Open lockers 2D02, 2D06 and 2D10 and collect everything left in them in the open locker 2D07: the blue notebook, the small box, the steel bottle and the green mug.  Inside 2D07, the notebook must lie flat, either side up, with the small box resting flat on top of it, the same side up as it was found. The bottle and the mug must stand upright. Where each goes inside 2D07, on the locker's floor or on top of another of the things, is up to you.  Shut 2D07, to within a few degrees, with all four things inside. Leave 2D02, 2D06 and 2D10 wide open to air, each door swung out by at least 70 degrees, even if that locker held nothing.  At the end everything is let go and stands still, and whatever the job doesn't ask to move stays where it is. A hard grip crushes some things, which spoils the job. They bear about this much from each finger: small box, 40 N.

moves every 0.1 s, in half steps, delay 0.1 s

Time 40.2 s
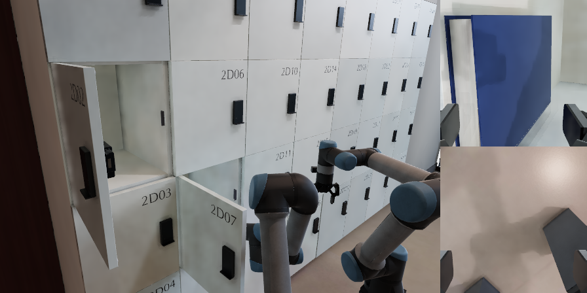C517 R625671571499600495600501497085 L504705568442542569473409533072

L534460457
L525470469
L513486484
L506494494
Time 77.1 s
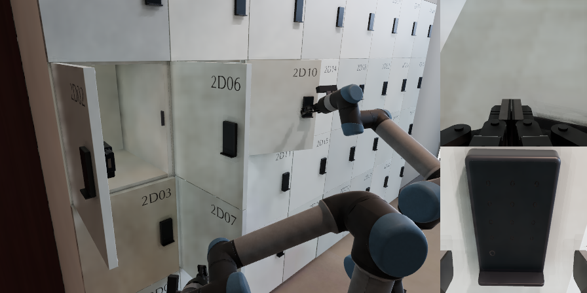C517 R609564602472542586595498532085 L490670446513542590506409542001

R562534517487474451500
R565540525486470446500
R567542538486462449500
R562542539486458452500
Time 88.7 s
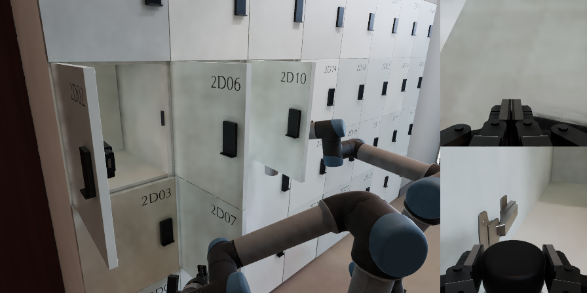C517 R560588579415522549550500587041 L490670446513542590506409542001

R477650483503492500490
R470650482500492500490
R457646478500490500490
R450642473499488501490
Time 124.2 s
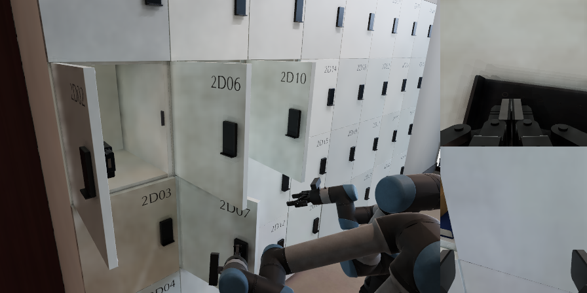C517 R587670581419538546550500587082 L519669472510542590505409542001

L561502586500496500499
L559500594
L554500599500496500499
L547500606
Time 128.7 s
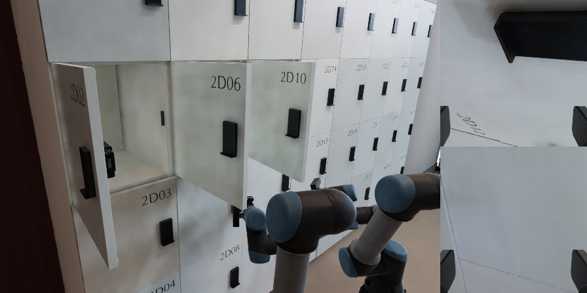C517 R587670580419538546550501587082 L534669550500542591500409542085

hold
hold
hold
hold
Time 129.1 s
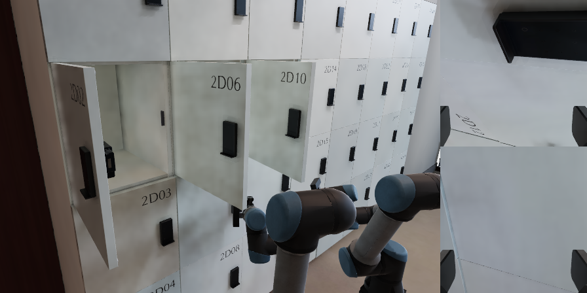C517 R587670580419538546550501587082 L534669550500542591500409542085

hold
hold
hold
hold
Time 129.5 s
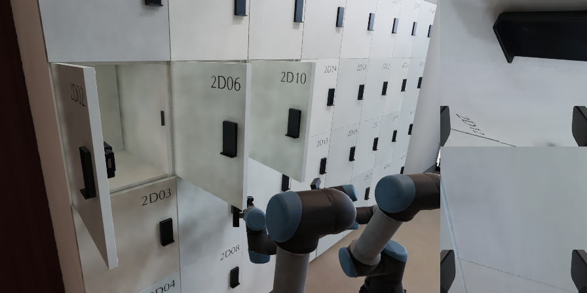C517 R587670580419538546550501587082 L534669550500542591500409542085

hold
hold
hold
hold
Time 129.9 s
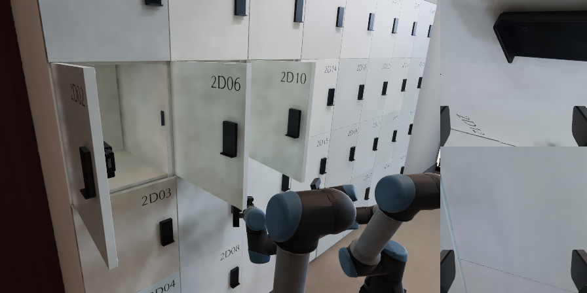C517 R587670580419538546550501587082 L534669550500542591500409542085

done
